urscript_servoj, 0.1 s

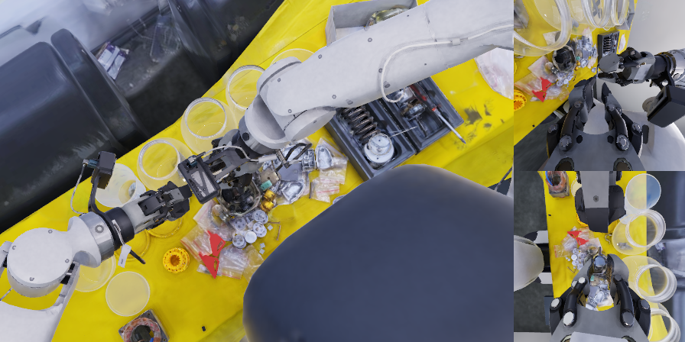R joints -144 63 137 -111 5 -16 17, 343 33 201, 0 64 -77, 100 -1 0, 22. L joints 1 -22 9 -112 -58 7 -42, 345 92 232, 1 -84 -54, 1 -54 84, 10. Camera 198 37 979, 15 -10 -98, -55 -84 0
servoj([-2.5096, 1.0913, 2.3918, -1.9442, 0.0789, -0.2730, 0.2889]) # right
rq_move(208) # right
servoj([0.0190, -0.3924, 0.1501, -1.9594, -1.0078, 0.1210, -0.7326]) # left
rq_move(234) # left

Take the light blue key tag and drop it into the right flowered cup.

servoj([-2.5063, 1.0879, 2.3915, -1.9486, 0.0805, -0.2729, 0.2885]) # right
rq_move(255) # right
servoj([0.0286, -0.4014, 0.1534, -1.9638, -1.0023, 0.1198, -0.7143]) # left
